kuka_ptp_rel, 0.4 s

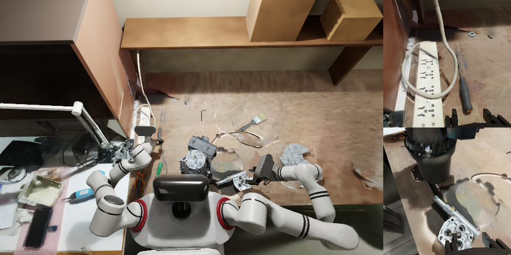R joints -26 50 -73 -116 -68 -75 120, 192 -312 129, 21 43 -88, 90 -44 0, 48. L joints -32 -103 112 113 161 92 -227, 418 158 60, 57 -5 -82, -9 -100 0, 51. Camera -101 -35 1204, 46 0 -89, -2 -100 -1

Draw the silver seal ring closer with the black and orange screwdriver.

R: GRIP(48.4)
L: PTP_REL {A1 -3.03, A2 0.32, A3 3.47, A4 -2.72, A5 1.25, A6 -0.47, A7 -6.14}
L: GRIP(49.8)
